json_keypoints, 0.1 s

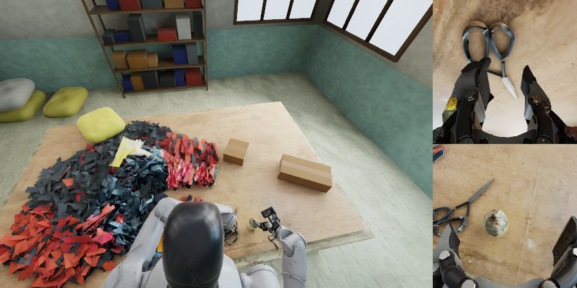R 361 -350 208, 72 39 -57, 48 -88 1, 121. L 309 -118 108, 0 0 -100, 60 80 0, 36. Camera -44 -65 1324, 66 0 -75, 2 -100 1
{"right": {"points": [274.0, -397.5, 275.9, 327.2, -288.8, 207.4, 394.6, -412.2, 208.2]}, "left": {"points": [308.6, -117.7, 227.9, 325.7, -95.7, 107.9, 292.0, -140.4, 107.9]}}

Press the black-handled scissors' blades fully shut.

{"done": true}
